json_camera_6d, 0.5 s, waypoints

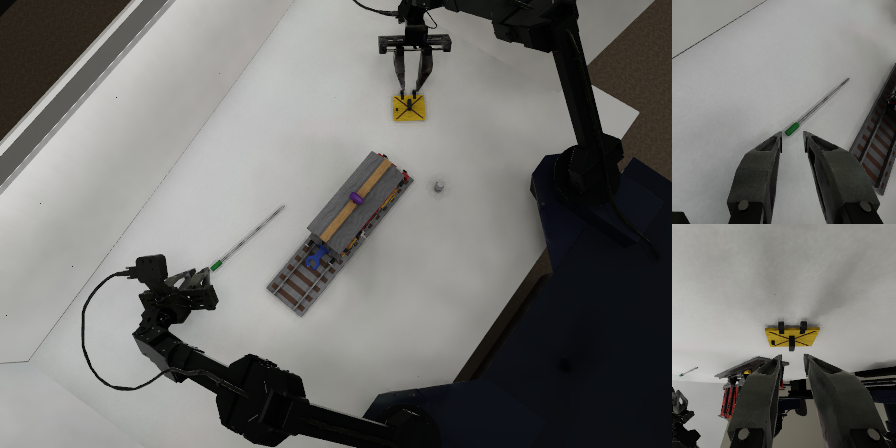R 161 -300 1321, 2 78 62, 100 -3 0, 23. L -274 100 1220, 23 -48 85, 94 -11 -31, 23. Camera 1280, 0 -21 -98
{"right": {"position": [0.161, -0.300, 1.321], "rotation": [-0.015, -0.621, 0.784, 1.000, -0.028, -0.003], "gripper": 0.023}, "left": {"position": [-0.274, 0.100, 1.220], "rotation": [-0.240, -0.870, -0.430, 0.944, -0.106, -0.312], "gripper": 0.023}}

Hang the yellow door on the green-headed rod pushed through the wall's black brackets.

{"right": {"position": [0.160, -0.303, 1.316], "rotation": [-0.016, -0.628, 0.778, 1.000, -0.022, 0.003], "gripper": 0.022}, "left": {"position": [-0.294, 0.114, 1.226], "rotation": [0.230, -0.780, -0.582, 0.872, 0.431, -0.232], "gripper": 0.024}}
